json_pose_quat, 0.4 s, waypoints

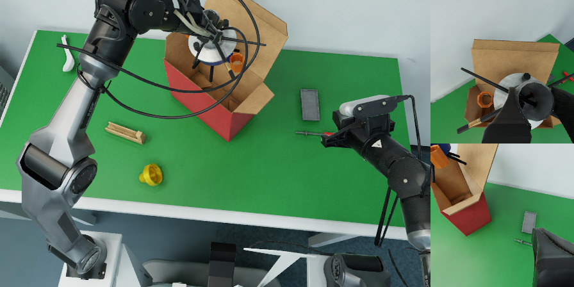R 294 -243 254, 77 27 -57, 32 -95 0, 0. L 435 42 368, 58 -46 -67, -61 -79 1, 46. Camera -30 1 861, 38 2 -93, 7 -100 0
{"right": {"position": [0.294, -0.243, 0.254], "rotation": [0.075, -0.875, -0.146, -0.456], "gripper": 0.000}, "left": {"position": [0.435, 0.042, 0.368], "rotation": [0.138, 0.865, -0.294, 0.382], "gripper": 0.046}}

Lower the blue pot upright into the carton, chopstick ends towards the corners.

{"left": {"position": [0.449, 0.030, 0.224], "rotation": [0.118, 0.885, -0.300, 0.335], "gripper": 0.000}}
